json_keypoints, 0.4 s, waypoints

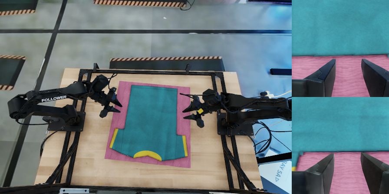R 11 -183 152, -10 76 -64, 99 0 -15, 31. L 39 175 151, -23 -73 -65, -97 18 15, 31. Camera -304 27 1034, 43 0 -90, 2 -100 0
{"right": {"points": [22.5, -275.0, 228.1, -14.5, -183.3, 155.4, 36.1, -183.2, 147.8]}, "left": {"points": [67.3, 261.9, 228.3, 14.7, 179.2, 154.6, 63.9, 170.0, 147.2]}}

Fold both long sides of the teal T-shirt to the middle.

{"right": {"points": [-94.0, -263.2, 220.4, -121.8, -173.3, 141.6, -69.9, -171.9, 142.0]}, "left": {"points": [-46.6, 269.3, 220.6, -89.0, 186.5, 140.6, -38.5, 176.3, 141.0]}}
